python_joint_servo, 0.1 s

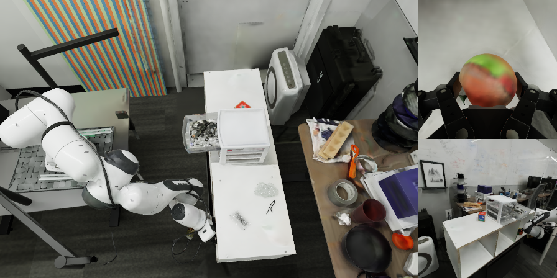R joints -47 91 22 -77 -2 200 -32, 641 -333 33, 59 -15 -80, -32 -94 -6, 71. Camera 559 -516 1403, 2 45 -89, 100 -6 -1
arm.servo_j([-0.817, 1.584, 0.380, -1.350, -0.038, 3.492, -0.551])
arm.gripper.move(0.071)

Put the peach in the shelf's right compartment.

arm.servo_j([-0.800, 1.599, 0.373, -1.328, -0.050, 3.487, -0.565])
arm.gripper.move(0.084)
